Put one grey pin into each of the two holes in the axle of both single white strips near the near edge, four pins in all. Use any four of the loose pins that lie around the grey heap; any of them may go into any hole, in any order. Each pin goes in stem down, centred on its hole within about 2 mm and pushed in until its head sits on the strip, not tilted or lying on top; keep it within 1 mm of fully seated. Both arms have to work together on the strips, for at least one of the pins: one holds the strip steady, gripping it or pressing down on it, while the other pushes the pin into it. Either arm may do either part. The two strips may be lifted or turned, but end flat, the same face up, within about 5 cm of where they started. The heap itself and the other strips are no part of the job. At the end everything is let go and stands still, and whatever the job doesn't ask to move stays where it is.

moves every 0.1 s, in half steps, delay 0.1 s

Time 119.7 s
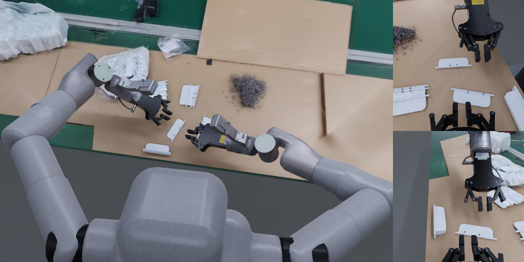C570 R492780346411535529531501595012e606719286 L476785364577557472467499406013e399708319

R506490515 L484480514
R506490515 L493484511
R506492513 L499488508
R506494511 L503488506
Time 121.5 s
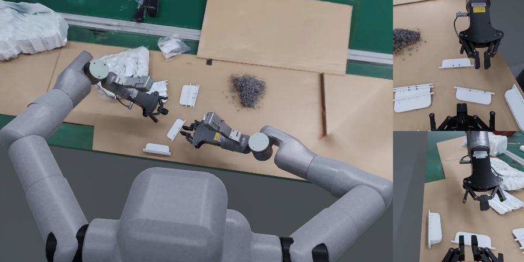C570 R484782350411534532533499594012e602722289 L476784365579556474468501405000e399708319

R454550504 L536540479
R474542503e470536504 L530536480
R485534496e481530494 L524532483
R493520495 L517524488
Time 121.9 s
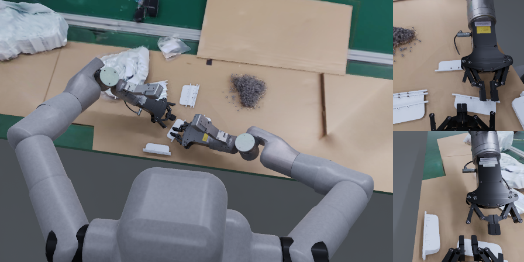C570 R479789351411534531533500595012e595728292 L482791362579556473468500405000e402711320

R495508493 L511518492
R495500495 L504512497
R495502495 L501508496
R495502495 L500506498
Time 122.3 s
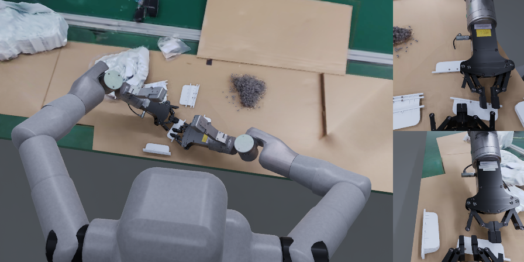C570 R478790351411534531533500594012e595730292 L483792362579556473467500405000e403712320

R495502495 L502504498
R497502496 L502504498
L502504498
hold
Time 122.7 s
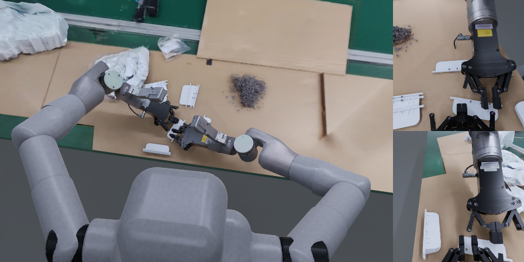C570 R478790351411534530532500595012e595730292 L483793362578556473467500405000e403712320

hold
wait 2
R500504500
R500508498
R500508498
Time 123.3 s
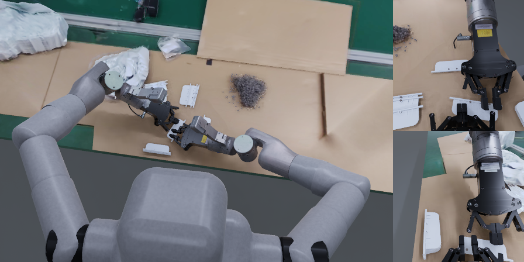C570 R478791351411534530532500595012e594730292 L483793361578556473467500405000e403713320

R500508498
R500506500
R500506500
R500504500
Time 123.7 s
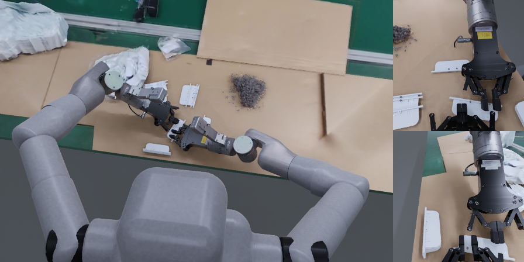C570 R478792351411534530532500595012e594731292 L483793361578556473467500405000e403713320

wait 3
R500502498
R502502498
hold
hold
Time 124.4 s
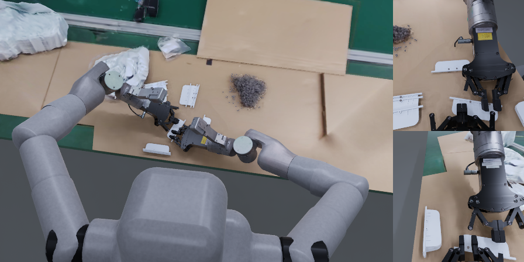C570 R478793350411534530532500595012e594731292 L483793361578556473467500405000e403713320

hold
hold
R500500500500500500494
R500500500500500500494
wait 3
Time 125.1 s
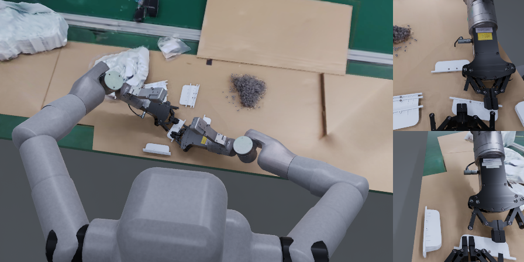C570 R478793350411534530532500595003e594731292 L483793361578556473467500405000e403713320

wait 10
R500496500
R500492500
R505490507
R508490517
R509492523
R509496525
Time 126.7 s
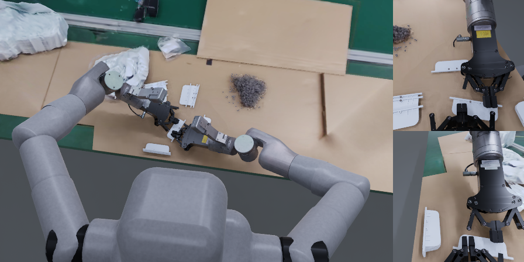C570 R479792352411534530532501595003e594730292 L483793361578556473467500405000e403713320

R506496517
R499494508
R497494504
R497496504
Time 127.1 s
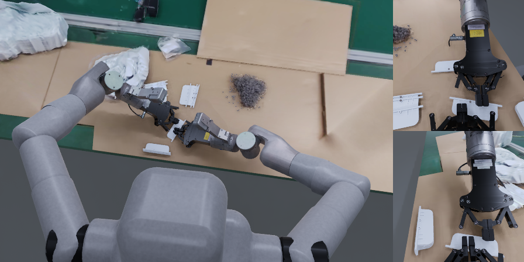C570 R480792353411534530532500595003e594730292 L483793361578556473467500405000e403713320

R498496502
R498496502
R498496502
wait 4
R498502500 L500502500
R498504500 L498506500
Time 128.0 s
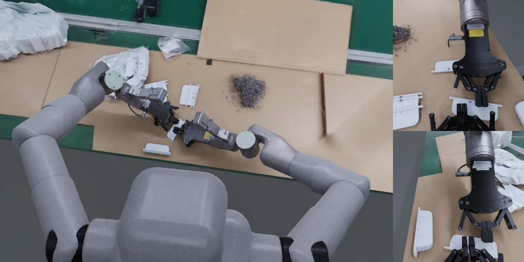C570 R480791354411534530532500595003e594730292 L483793362578556473467500405000e403713320

R500506500 L498506500
R502508500 L500506498
R502510498 L500504498
R502510498 L500504500
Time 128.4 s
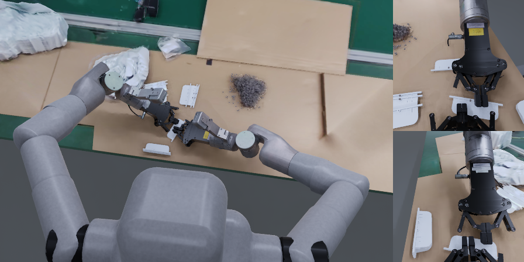C570 R480792354411534530532500595003e593730293 L483794361578556473467500405000e404713320

R499508496 L500504500
R499508496 L500504498
R499506496 L500504498
R500506498 L500504498
R500506498 L500504498
R502506500 L498504498
R502504500 L498504498e505490505
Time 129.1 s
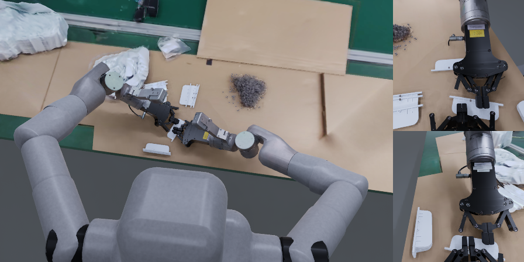C570 R479792354411534530532500595003e593730293 L483794362579556473467500405000e404713321

R504504499 L500504498e505490505
R504504497 L498504498
R501504496 L498504498
R502504498 L498504498
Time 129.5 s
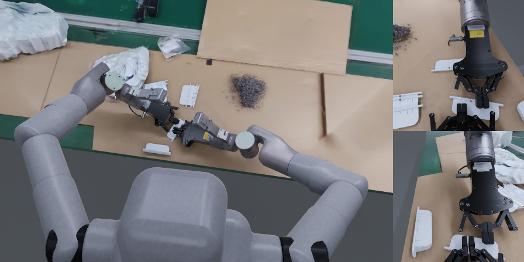C570 R479793354411534530532500595003e593730293 L484794362579555473467500405000e404713321

L498504498
R500502500 L498504498
R500504500 L498504498
L498504498
L498504498
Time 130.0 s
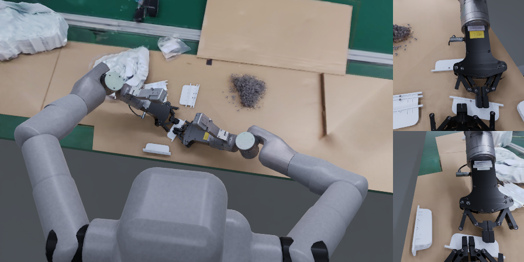C570 R480793354411534530532500595003e593731293 L484794362579555473467500405000e404713321

L498504498
L498504498
L498504498
L498504498
L498504498
L498504498
L498504498
L498504498
L498504498
L498504498
L498504498
L498504498
L498504498
R502502500500500500508 L498504498
R502500500500500500508 L498504498
R502500500500500498506 L498504498
R500500498 L498504498
